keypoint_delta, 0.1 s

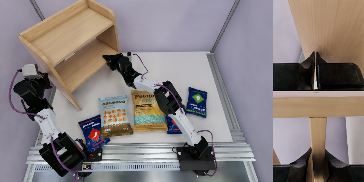R -198 754 701, -58 3 82, 2 100 -2, 16. L -467 667 511, -13 2 99, 99 0 13, 0. Camera 963, -1 85 52, 100 1 0

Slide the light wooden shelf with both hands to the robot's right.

R507472495509516505508485506 L502500515521500499521500502
